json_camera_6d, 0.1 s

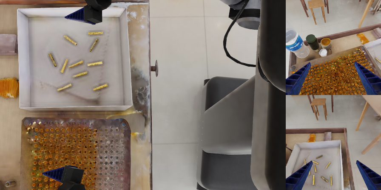R -163 -223 796, -81 13 57, -3 -98 18, 103. L -209 211 721, -79 -11 60, 25 -95 16, 103. Camera 956, 0 -17 -99
{"right": {"position": [-0.163, -0.223, 0.796], "rotation": [-0.586, -0.133, -0.800, -0.026, -0.983, 0.182], "gripper": 0.103}, "left": {"position": [-0.209, 0.211, 0.721], "rotation": [-0.559, -0.279, -0.781, 0.251, -0.955, 0.161], "gripper": 0.103}}

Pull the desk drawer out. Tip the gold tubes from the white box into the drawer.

{"right": {"position": [-0.159, -0.221, 0.799], "rotation": [-0.578, -0.133, -0.805, -0.026, -0.983, 0.182], "gripper": 0.103}, "left": {"position": [-0.209, 0.210, 0.723], "rotation": [-0.572, -0.278, -0.772, 0.251, -0.955, 0.158], "gripper": 0.099}}
